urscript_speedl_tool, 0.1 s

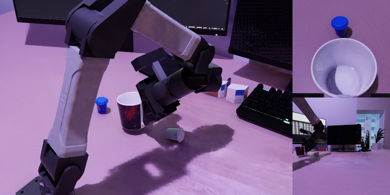R 6 565 764, -58 68 45, 66 7 75, 12. Camera 611, 0 54 84, 100 0 0

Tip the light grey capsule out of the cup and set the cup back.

speedl(in_tool([-0.042, -0.003, 0.010, 0.05, -0.10, 0.06]), a=5)
rq_move(255)
